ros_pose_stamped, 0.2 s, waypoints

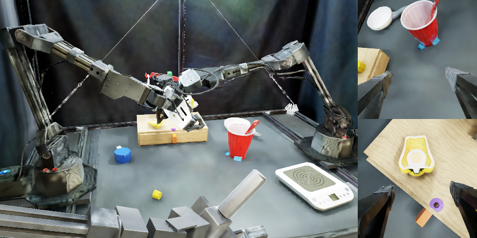R 228 110 112, 50 36 -79, 61 -79 2, 63. L 2 55 200, 39 -79 -48, -91 -24 -34, 62. Camera -745 287 525, 90 -21 -39, -23 -97 1
right_pose: {position: {x: 0.2281, y: 0.1099, z: 0.1122}, orientation: {x: -0.893, y: -0.307, z: -0.314, w: 0.094}}
right_gripper: {position: 0.0628}
left_pose: {position: {x: 0.0020, y: 0.0547, z: 0.2001}, orientation: {x: 0.626, y: -0.590, z: 0.477, w: 0.179}}
left_gripper: {position: 0.0623}

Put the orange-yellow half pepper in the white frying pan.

right_pose: {position: {x: 0.2325, y: 0.1169, z: 0.1248}, orientation: {x: -0.891, y: -0.299, z: -0.326, w: 0.104}}
left_pose: {position: {x: 0.0019, y: 0.0545, z: 0.2001}, orientation: {x: 0.626, y: -0.590, z: 0.477, w: 0.179}}
